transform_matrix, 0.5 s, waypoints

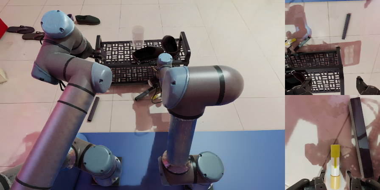R 494 -45 31, 0 -1 -100, 86 51 -1, 43. L 376 291 435, 48 0 -88, -2 100 -1, 87. Camera -177 37 985, 56 3 -83, 5 -100 0
right matrix: -0.514 0.858 -0.002 0.494 0.858 0.514 -0.006 -0.045 -0.004 -0.005 -1.000 0.031; gripper: 0.043
left matrix: -0.877 -0.016 0.480 0.376 -0.018 1.000 0.000 0.291 -0.480 -0.009 -0.877 0.435; gripper: 0.087

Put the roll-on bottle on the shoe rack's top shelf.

right matrix: -0.514 0.858 -0.006 0.493 0.858 0.514 -0.006 -0.044 -0.002 -0.008 -1.000 0.017; gripper: 0.044
left gripper: 0.088
